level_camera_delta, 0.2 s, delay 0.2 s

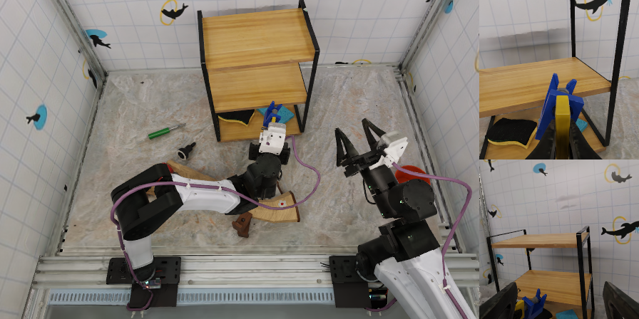R 219 592 404, -37 -25 89, 91 8 40, 66. L 60 728 505, 16 3 99, 99 5 -16, 9. Camera 951, -3 87 49, 100 4 0

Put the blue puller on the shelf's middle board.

R504450465538498496501 L501491501502500495491
